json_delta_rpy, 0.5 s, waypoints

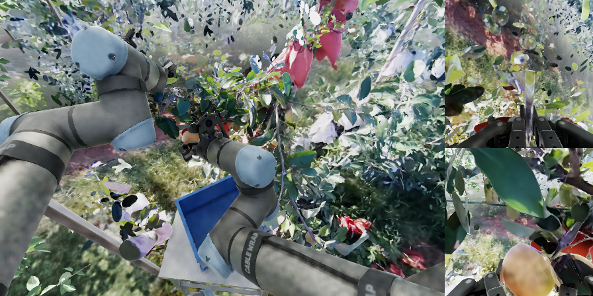R 488 193 1329, 64 64 -42, 71 -70 0, 61. L 589 265 1458, 78 3 -62, 52 -59 62, 10. Camera 66 30 1755, 67 10 -73, 11 -99 -4

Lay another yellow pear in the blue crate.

{"right": {"position": {"x": -7.0, "y": -6.9, "z": -5.6}, "rotation": {"roll": 0.1, "pitch": -0.1, "yaw": 0.2}, "grip": 0.24}, "left": {"position": {"x": -0.1, "y": 0.1, "z": -0.3}, "grip": 0.00}}
